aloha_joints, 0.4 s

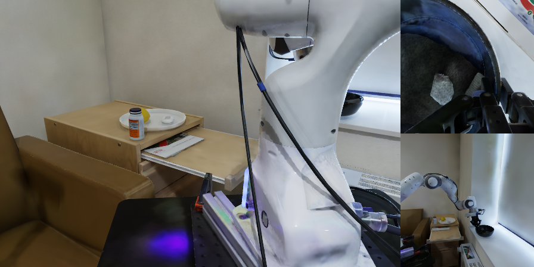R joints -25 48 2 -86 -24 138 -10, 660 -332 138, 1 -27 -96, -2 96 -27, 10. Camera -412 173 412, 94 -7 -34, -7 -100 0
[-0.436, 0.837, 0.035, -1.501, -0.422, 2.410, -0.167, 0.12]

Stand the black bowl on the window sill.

[-0.436, 0.843, 0.035, -1.490, -0.421, 2.405, -0.170, 0.00]
